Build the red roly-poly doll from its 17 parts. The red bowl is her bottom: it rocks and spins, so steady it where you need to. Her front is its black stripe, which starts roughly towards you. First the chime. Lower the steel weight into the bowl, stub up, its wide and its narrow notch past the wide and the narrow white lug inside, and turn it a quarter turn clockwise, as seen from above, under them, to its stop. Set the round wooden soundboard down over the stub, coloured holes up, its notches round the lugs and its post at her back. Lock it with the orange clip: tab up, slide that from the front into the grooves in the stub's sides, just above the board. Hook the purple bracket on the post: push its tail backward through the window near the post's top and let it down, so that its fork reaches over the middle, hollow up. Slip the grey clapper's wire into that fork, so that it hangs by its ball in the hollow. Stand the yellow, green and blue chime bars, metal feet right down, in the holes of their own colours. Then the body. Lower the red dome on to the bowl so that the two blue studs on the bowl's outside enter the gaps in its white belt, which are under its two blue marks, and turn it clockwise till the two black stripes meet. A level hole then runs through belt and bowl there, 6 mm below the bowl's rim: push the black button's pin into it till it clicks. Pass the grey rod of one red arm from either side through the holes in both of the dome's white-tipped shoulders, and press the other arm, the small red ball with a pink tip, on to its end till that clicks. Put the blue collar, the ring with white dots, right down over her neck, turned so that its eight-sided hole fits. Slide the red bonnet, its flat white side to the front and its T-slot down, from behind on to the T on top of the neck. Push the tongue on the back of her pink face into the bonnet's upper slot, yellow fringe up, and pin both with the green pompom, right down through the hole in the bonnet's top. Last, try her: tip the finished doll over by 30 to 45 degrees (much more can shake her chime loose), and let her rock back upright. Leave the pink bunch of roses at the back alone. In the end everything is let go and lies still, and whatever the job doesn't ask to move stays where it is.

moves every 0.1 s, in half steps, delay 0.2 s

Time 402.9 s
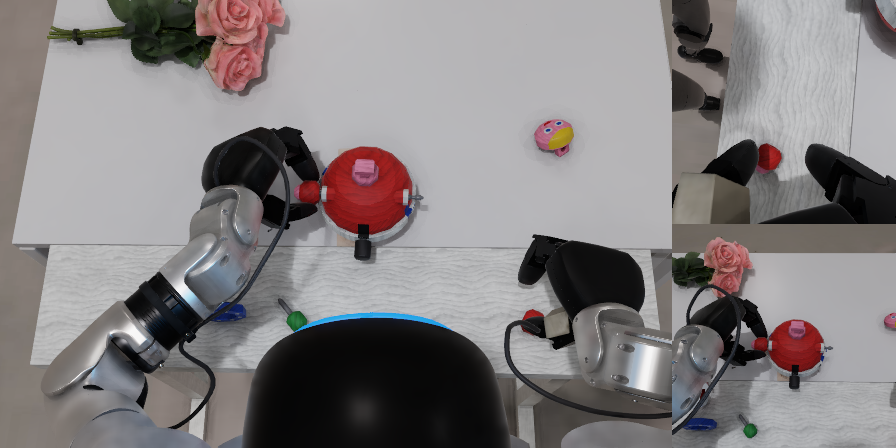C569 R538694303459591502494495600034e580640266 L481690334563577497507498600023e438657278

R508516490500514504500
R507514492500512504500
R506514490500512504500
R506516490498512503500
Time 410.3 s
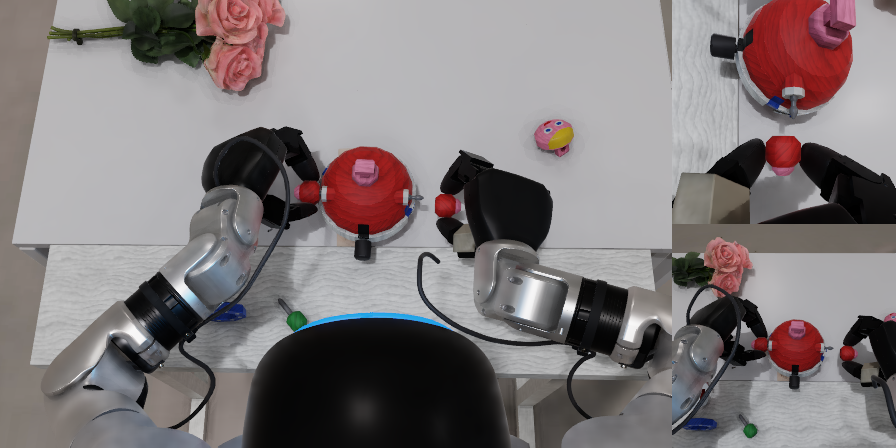C569 R518692330454582534506464593023e563657282 L481690334563577497507498600023e438657278

R499494506
R500496504
hold
hold
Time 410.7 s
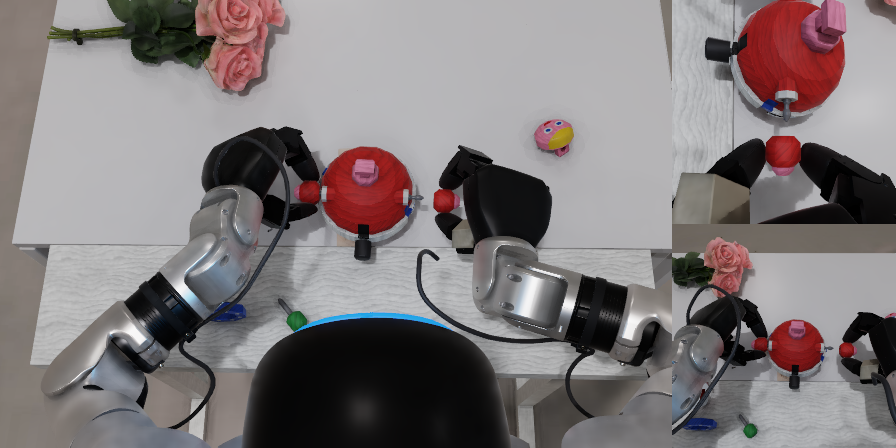C569 R518691331454581536506463593023e563656282 L481690334563577497507498600023e438657278

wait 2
R495502502501498503490
R492502502502498505490
R490502501
R489504499
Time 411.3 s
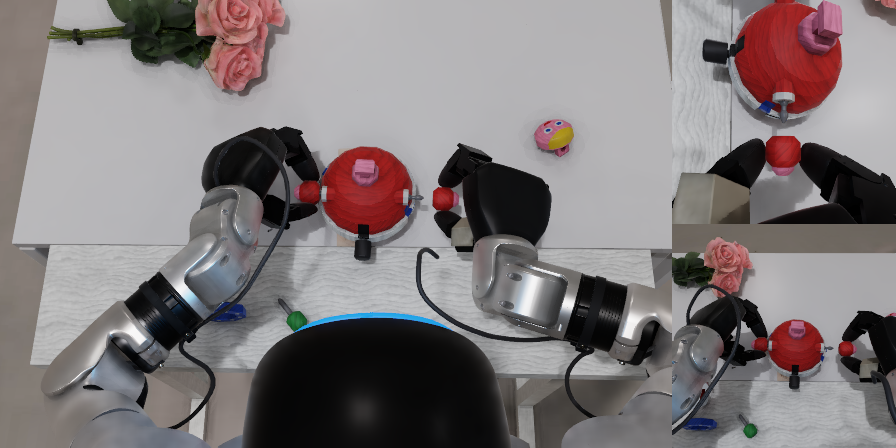C569 R517691331453581536506462592023e563656283 L481690334563577497507498600023e438657278

R490504497
R494504499
R494504499
R493502501
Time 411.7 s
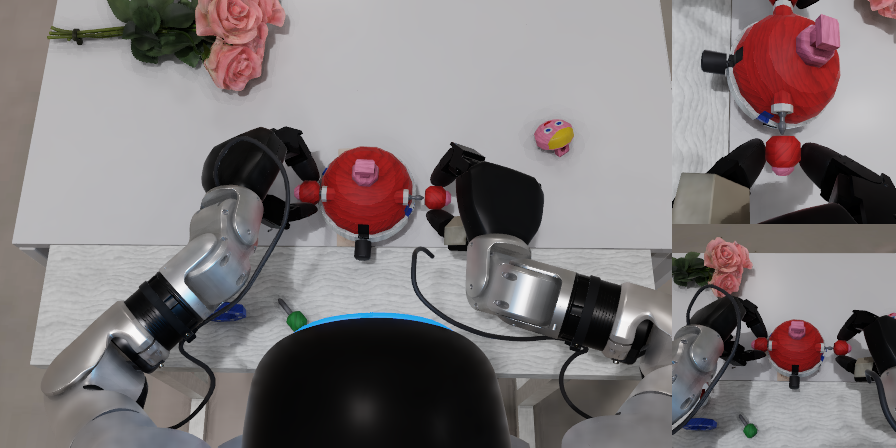C569 R515691331451580536506462592023e561657283 L481690334563577497507498600023e438657278

R493502501
R493502501
R491502500
R491500500
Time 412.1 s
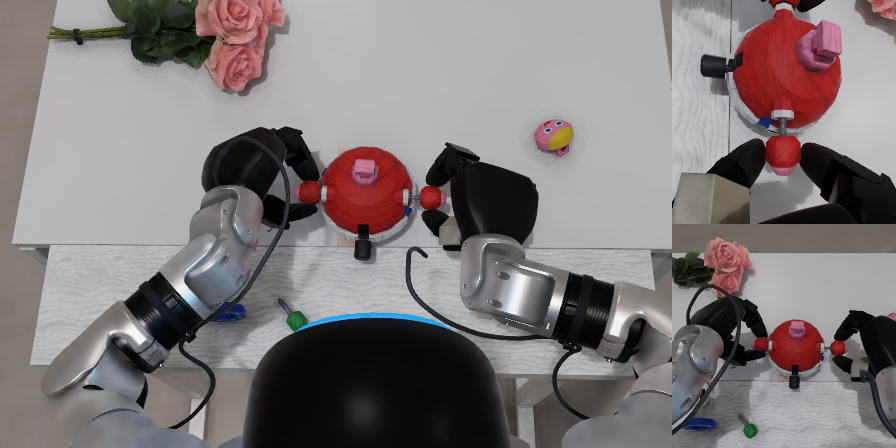C569 R514691332452580536506462592023e560658283 L481690334563577497507498600023e438657278

R493500501
R496500500
hold
hold
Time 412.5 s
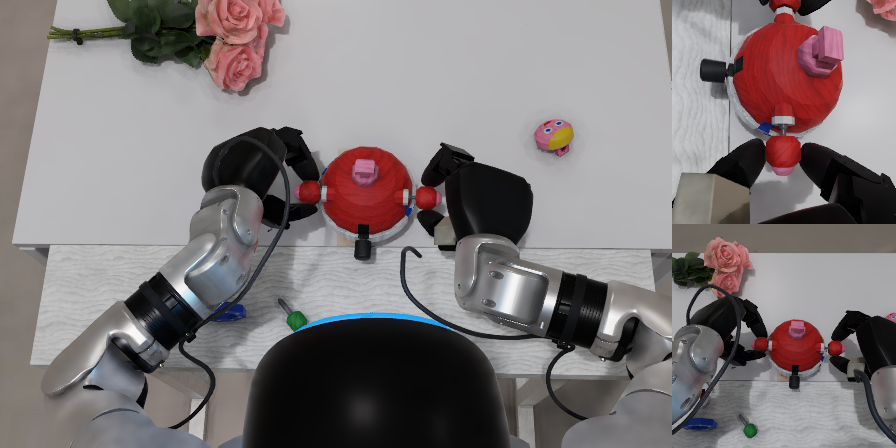C569 R513691332452580536506462592023e559658284 L481690334563577497507498600023e438657278

hold
R492498498499498502490 L505500498
R488498498 L511498497499502497490
R481496496500496504490 L514498496
R479496497500496504490 L518498496500506496490
R483498497 L515496497
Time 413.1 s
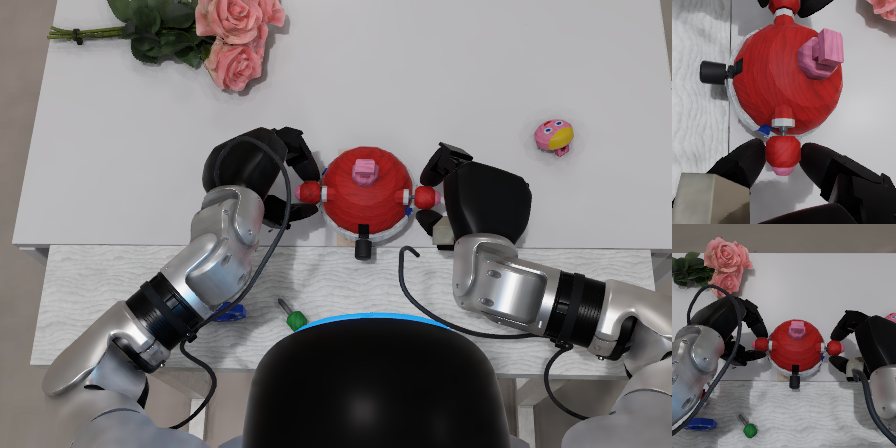C569 R512691332452580536506462592023e559658284 L481690334563577497507498600023e438657278

R481496496500496504490 L519496495500506496490
R475496495499494506490 L523496492500508496490
R475496495499494506490 L523496492500508496490
R472494493500494509490 L527494492499510493490
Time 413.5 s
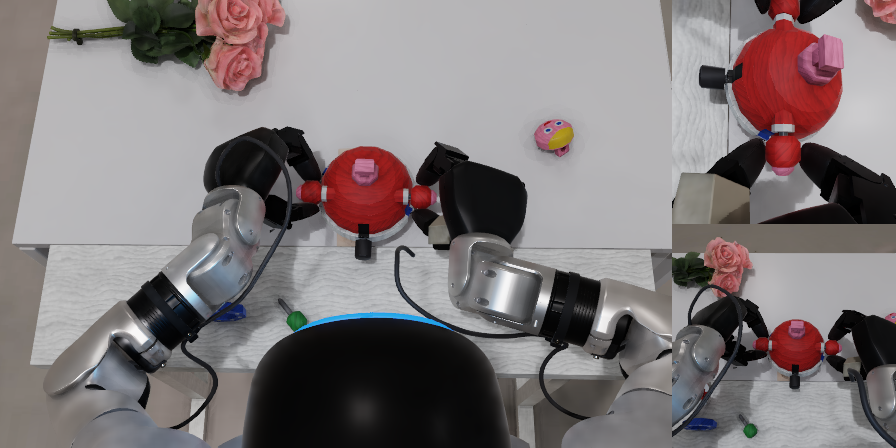C569 R511691332452580536506462592023e558658285 L481690334563577498506498600023e438658278

R467494493499492511490 L533494491499510493490
R470494492499492511490 L531494490499510493490
R472494493499492511490 L528494491499510493490
R471494491499492511490 L528494491499510493490
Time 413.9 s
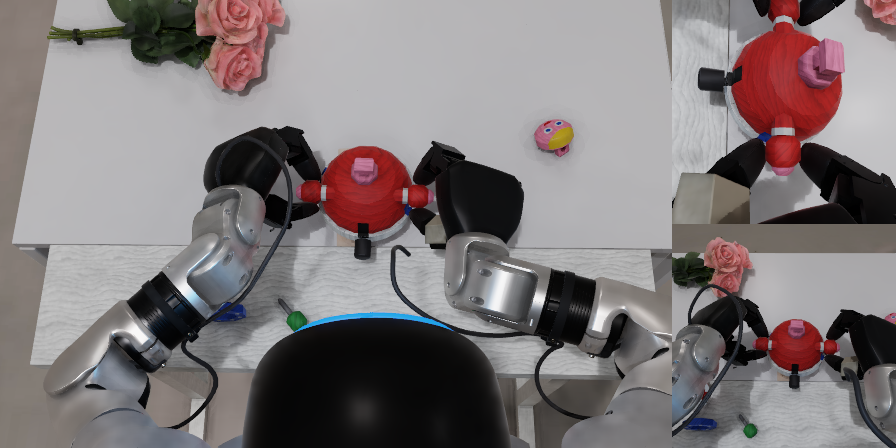C569 R511691332453580536506462592023e557659285 L481690335563577498506498600023e438657278

R471494491499492511490 L528494491499510493490
R473494492499492511490 L528494491499510493490
R471494491499492511490 L528494491499510493490
R471494491499492511490 L528494491499510493490
R473494492497492510490 L528494491499510493490
R473494492499492511490 L528494491499510493490
R477496492498494508490 L521496491500508496490
R483496493499494506490 L516496493499508497490
R486498492499496506490 L513498493499506497490
R490498494497496505490 L510498494499506497490
R496500495498498503490 L505500496499504497490
R498500495 L501500498500502500490
R497500496
R496500495
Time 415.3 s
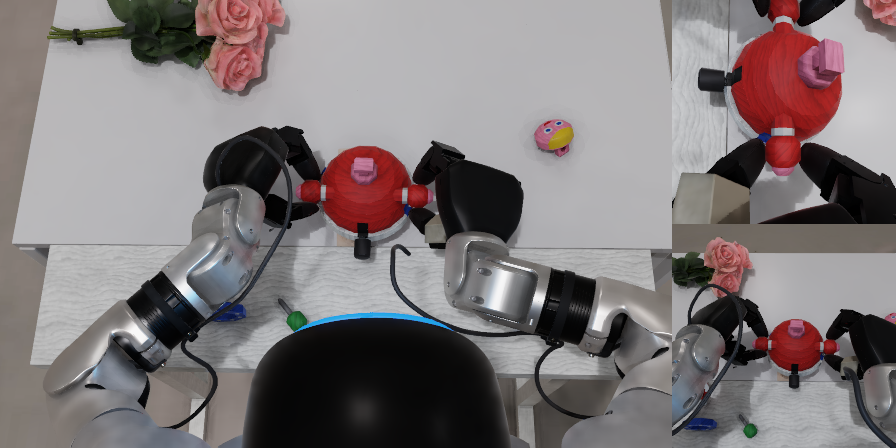C569 R511691332452580536506462592023e557659285 L481690335563577498507498600023e438657278

R496500495
R496500495
R496500495
R496500495
R496500495
R497500498
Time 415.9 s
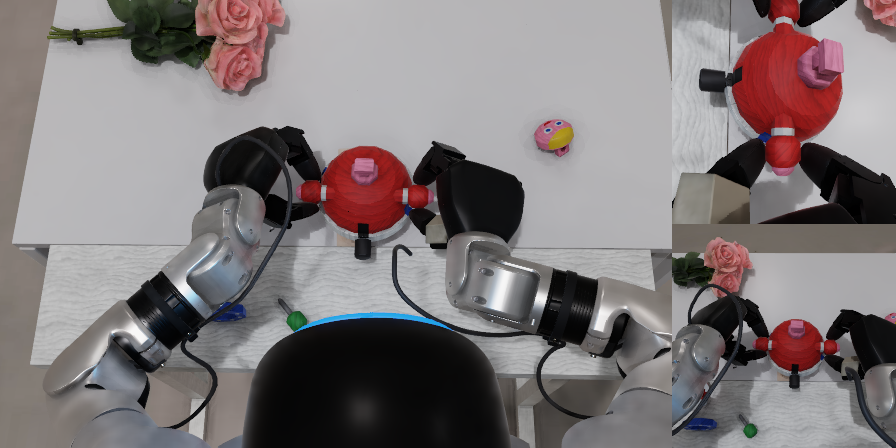C569 R511691332452580536506462592023e558658285 L481690334563577497507498600023e438657278

R497500498
R497500498
R497500498
hold
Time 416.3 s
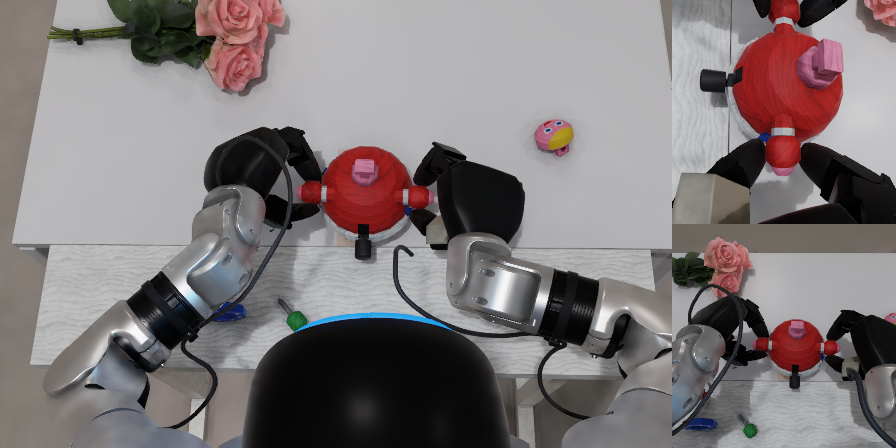C569 R511691332451580535506463593023e558658285 L481690334563577497507498600023e438657278

hold
L501500498501500498519
R500502500 L500500500501500498519
L500500500500500500515
L497502501497500501510
R504502500 L487498502499498502507
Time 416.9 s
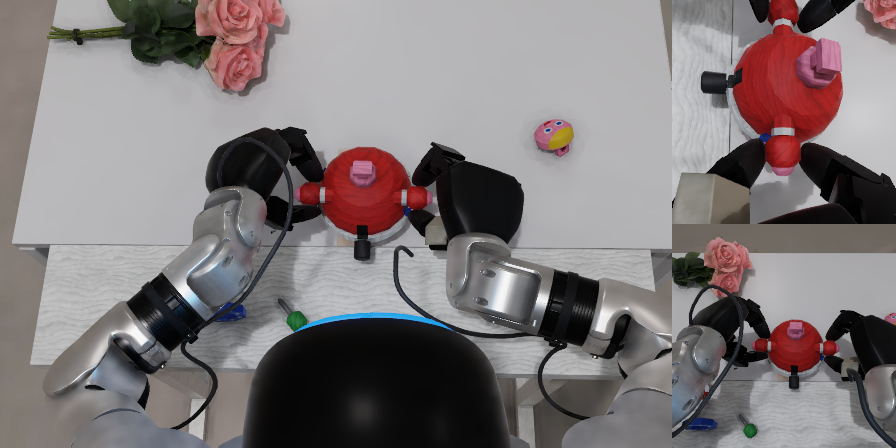C569 R510691332450579535506463593023e558659285 L482689334564577497508497600027e438657278

R504502500 L480494503499496502506
R503502499 L478486502499496502505
L482484499497498501505
L485486498497498501505
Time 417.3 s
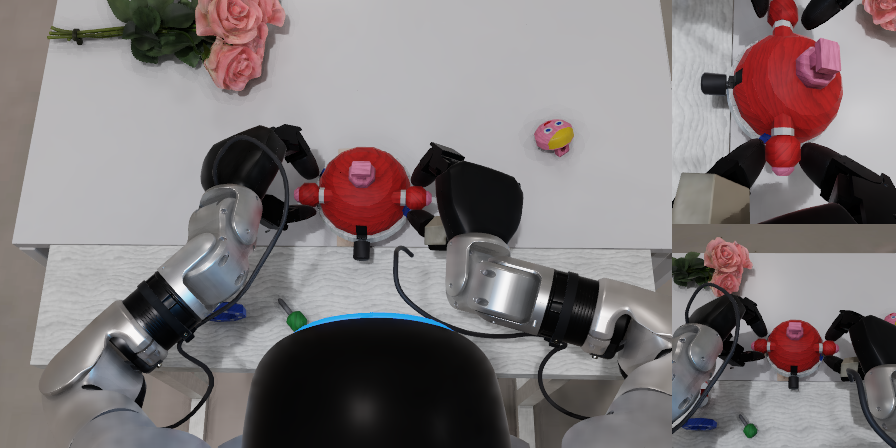C569 R510691332450579535506463593023e558659285 L480689335563578498507497600031e437657278

L488488500498500499505
L487486502
L487486502
L490484501
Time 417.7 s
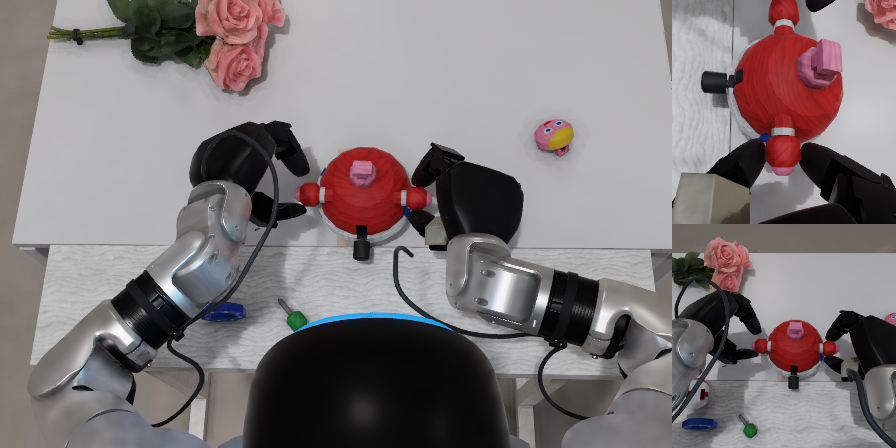C569 R510691332450579535506463593023e558659285 L478686334562578497507498600032e436656278

L495488502
L497492501
L497496501
L497498501
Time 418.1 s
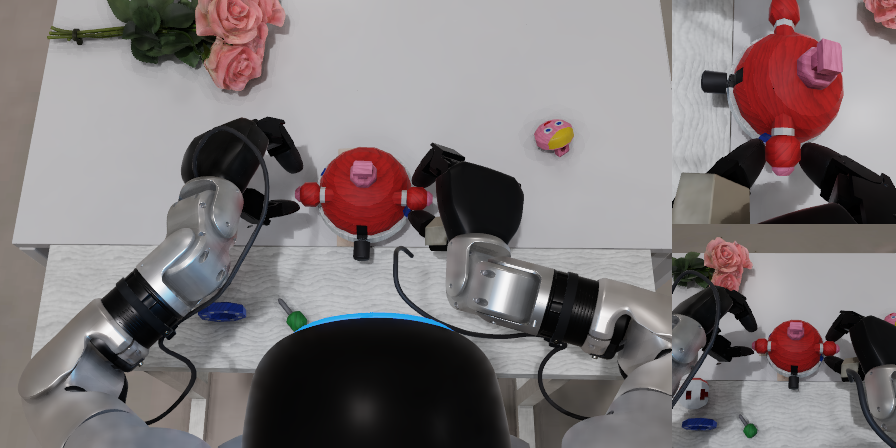C569 R510691332451580535506463593023e558659285 L477685335563578497508498600032e434655278

L495498502
L495500502
hold
hold
hold
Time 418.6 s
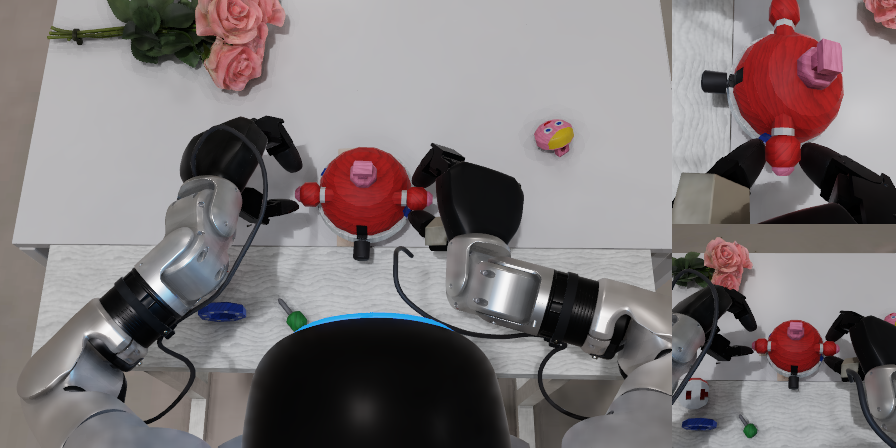C569 R510691332451580535506463593023e558659285 L477684335563578497507498600032e434654278

R502500501501500498518
R502500501501500498518
R504494497501500498514
R508488498500500500509
R513482493500502500507
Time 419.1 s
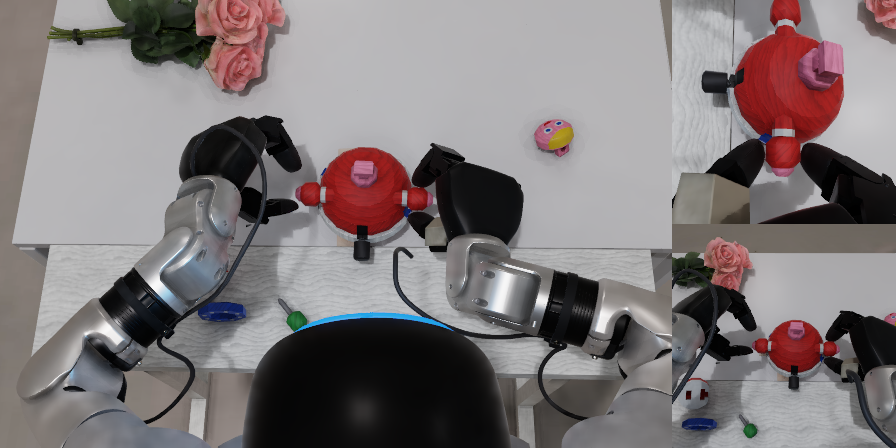C569 R510691331451580535505463593026e558658285 L476684335563578497507498600032e434654278

R517480494500502500507
R517476491500502500506
R519476490498502499506
R513484493497502501505
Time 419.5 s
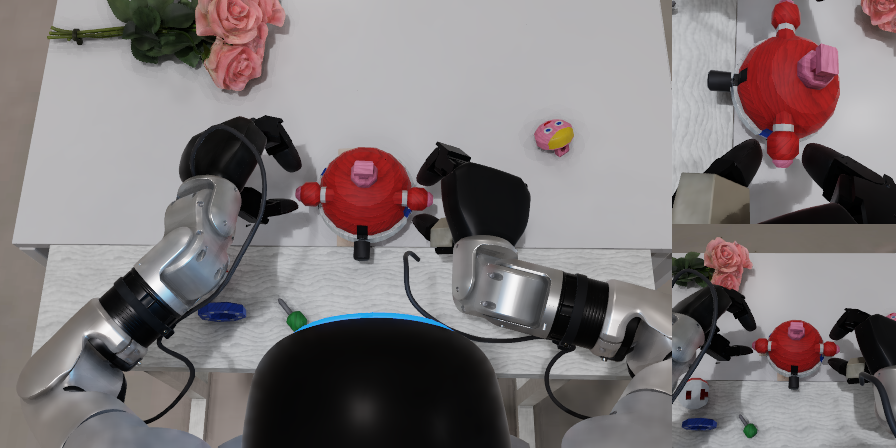C569 R512688330451579535505462592029e560658284 L476684335563578497507498600032e434654278

R508494498497502501505
R504500500500502500505
R506500501498502499505
R506500501498502499505
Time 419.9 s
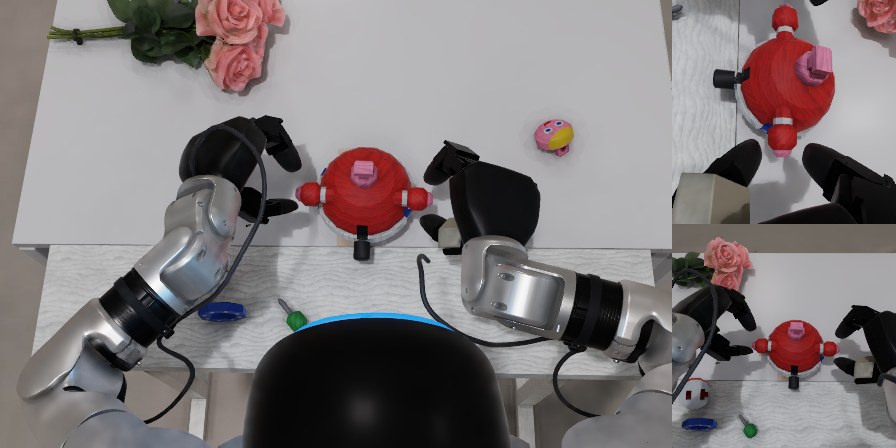C569 R513685329451579535505462592030e561656284 L476684335563578497507498600032e434654278

R504500500498502499505
R503500502500502500505
R502500501500500500505
R502500501500500500505
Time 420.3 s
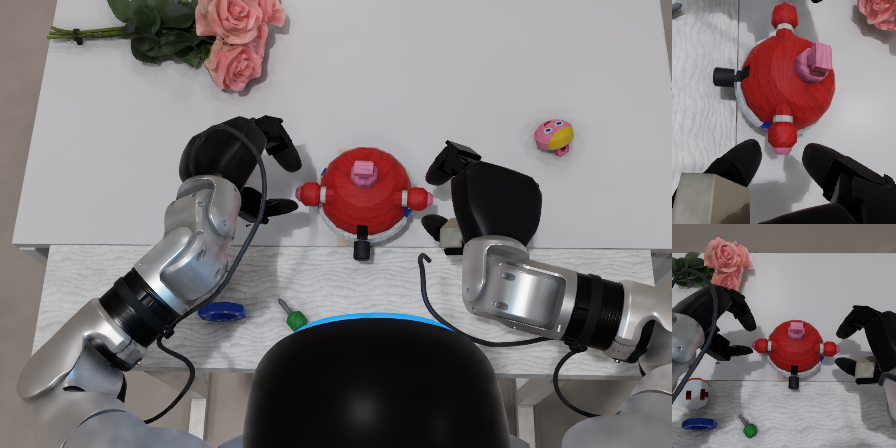C569 R514685329451580535505463593030e562656283 L476684335563578497507498600032e434654278

R502500501500500500505
R500500500500500500505
R500500500500500500505
R523480497501488510505 L498494499509508509531
R542460494501478519505 L497488498516516516531
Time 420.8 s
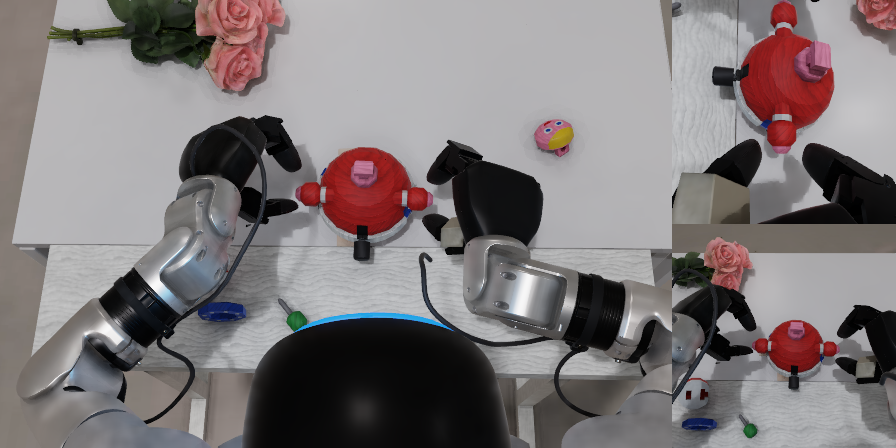C569 R514685329451580535506462592030e563655283 L476684335563578497507498600032e434654278

R536460493505478516505 L499488497516516516526
R524460493504478518505 L504486497516516513517
R540460495503482515505 L504484497516516513511
R567456499504484514505 L499482497518516517508
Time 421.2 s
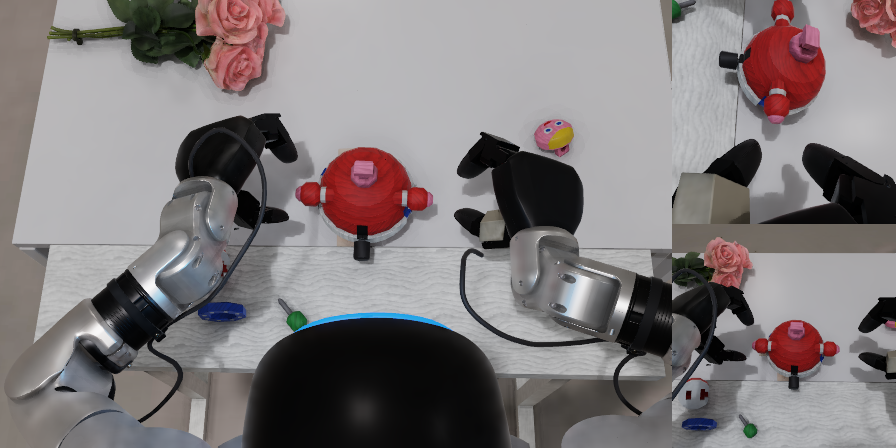C569 R521681329443576531501463593030e572648278 L475683334558582498514493599054e432653277

R538464498505486512505 L503486499514512512506
R540466502505488512505 L502488497514512512505
R552466501503488511505 L498488495516514513505
R576460503503488511505 L496484491518518517505
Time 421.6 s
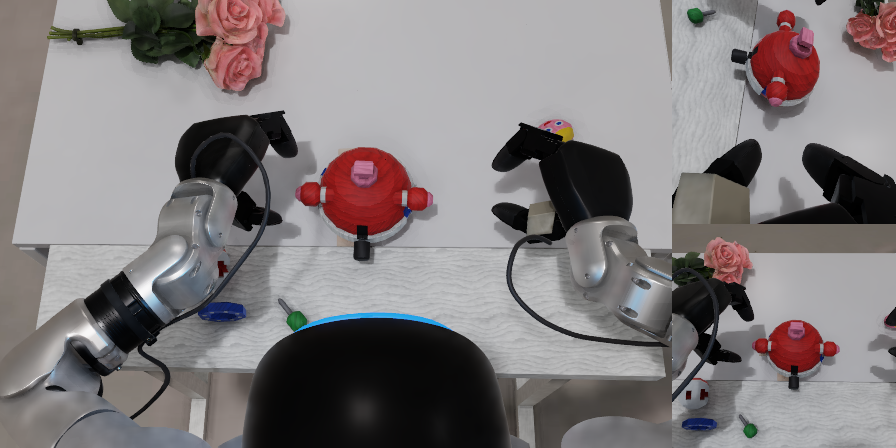C569 R530675328435571526496463593030e578639271 L475681334551586500522487597059e430650277

R548468504504490509505 L499490493512514511500
R550468505505490512505 L500494488512514511500
R560468504502488513505 L496494486514514512500
R582460505504488514505 L493492484518516517500
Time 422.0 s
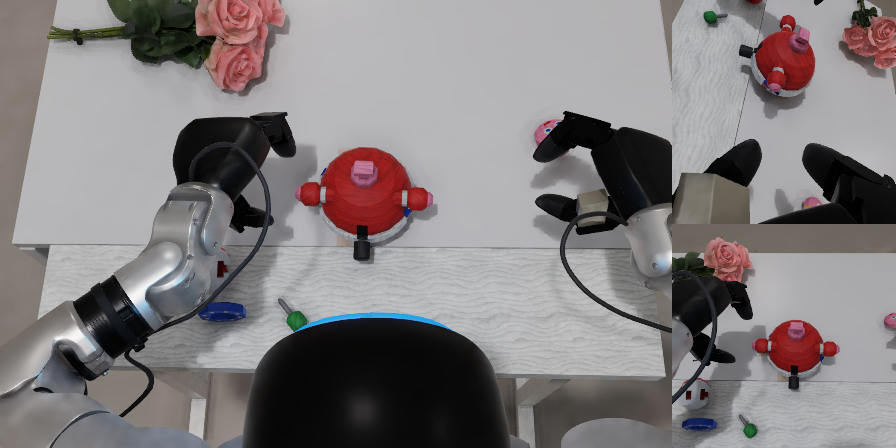C569 R539670327430568522491461592030e581633266 L474679332544590503531481593060e428648276

R557468504504492509505 L498494487512512511500
R560466504505492512505 L497496485512512511500
R567464503504488514505 L494498483514514512500
R587458505505488516505 L489498478516516516500
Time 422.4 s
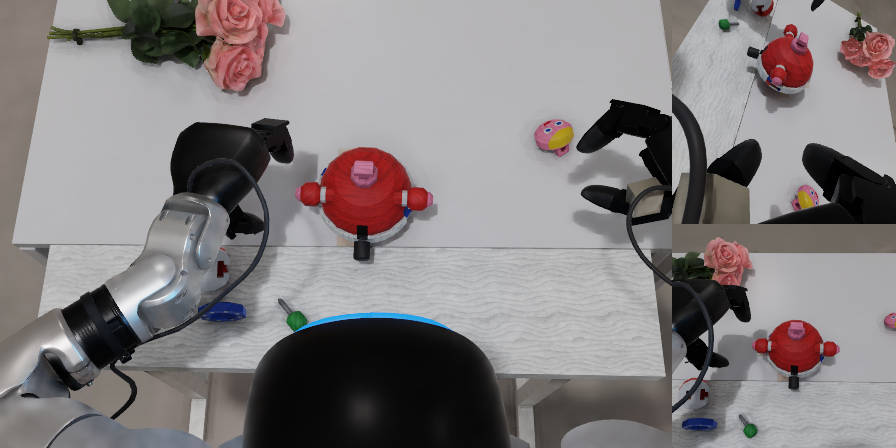C569 R549665327424563516487460591030e581631264 L473678330538592507539477589060e426646274

R564466504505492512505 L495498484512512511500
R539478504504500505505 L493502476515516515500
R517486503503502502505 L486506467522520519500
R509490505503504502505 L479510456525526525500
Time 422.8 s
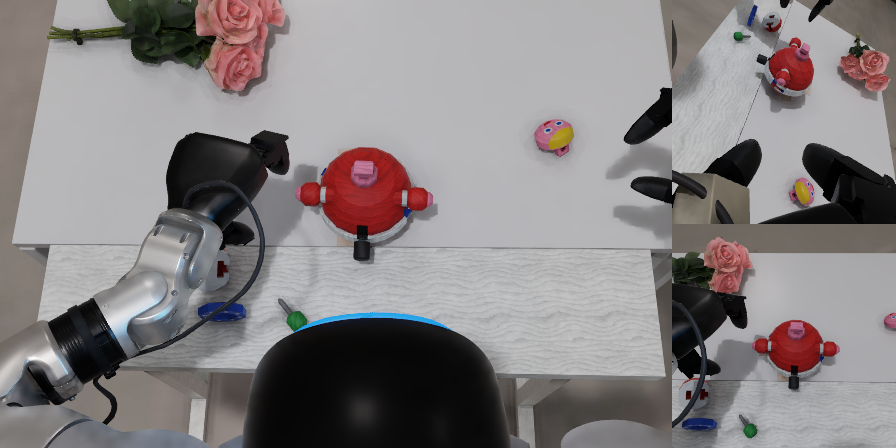C569 R559661327418557510482459590030e581633265 L471678327531594511547474584060e423644272

R510490506503504502505 L483512452526528524500
R510490506503504502505 L484518450526528524500
R509492505502504501505 L483522449526528524500
R503496502502502501505 L480526450526528524500
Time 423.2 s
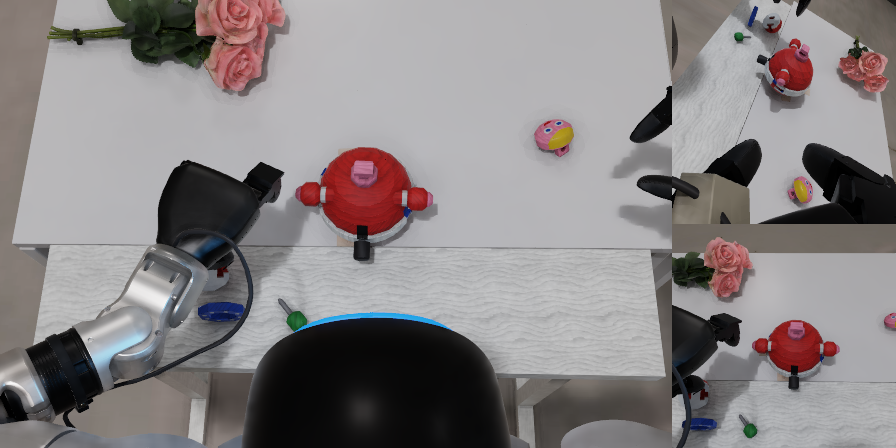C569 R560661327418557510482459589030e581633265 L467680320520596520562472573060e420640266

R502498501500502500505 L482528451525528525500
R502498501500500500505 L489522466516520516500
R500500500500500500505 L489522471515516515500
R500500500500500500505 L485524473513514514500
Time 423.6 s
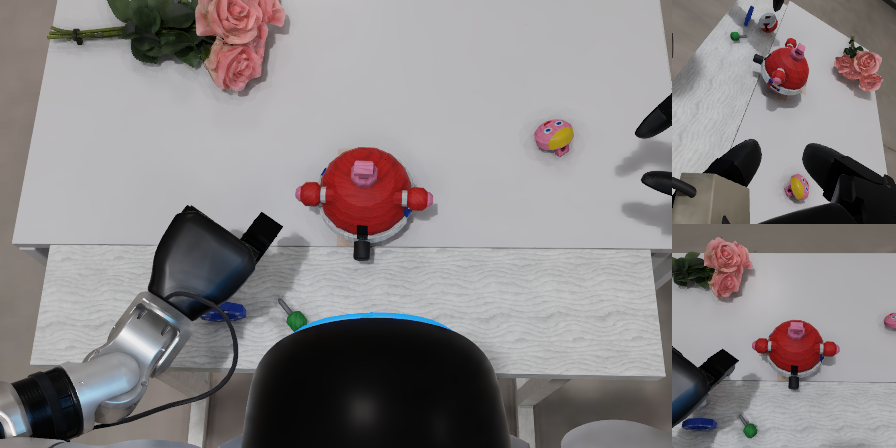C569 R561660328418556512484458589030e581633265 L463684312511594531576471559060e418637261

R500500500500500500505 L484528471514514517500
R500500500500500500505 L488520477509510512500
R500500500500500500505 L490518481508508511500
R500500500500500500505 L494518483507508508500
